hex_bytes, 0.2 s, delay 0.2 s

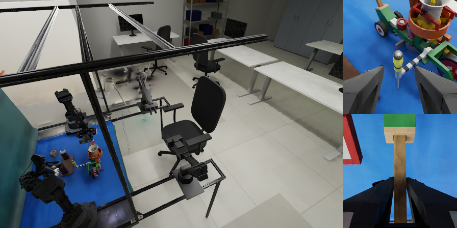R -693 1064 977, -9 96 25, -93 1 -37, 11. L -737 951 648, 31 45 84, 94 0 -34, 31. Camera 1182, 0 63 77, 100 0 0

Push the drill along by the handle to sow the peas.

8817FD7DD800800800FFF80080080080080080083D
